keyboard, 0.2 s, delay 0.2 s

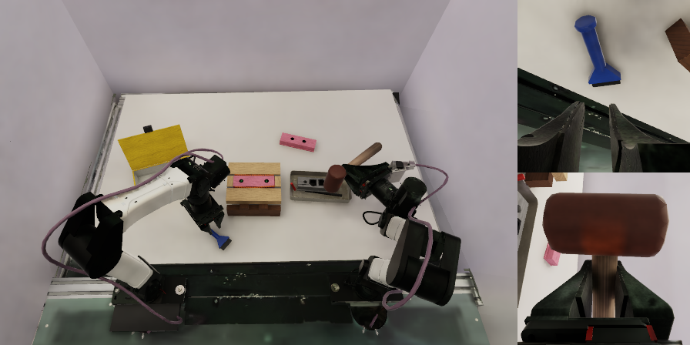R 254 777 479, -55 8 83, -3 -100 8, 25. L -140 862 340, -2 100 0, 79 2 62, 26. Camera 944, 0 85 52, 100 0 0

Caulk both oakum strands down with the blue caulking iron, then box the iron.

R> x25 L> f2
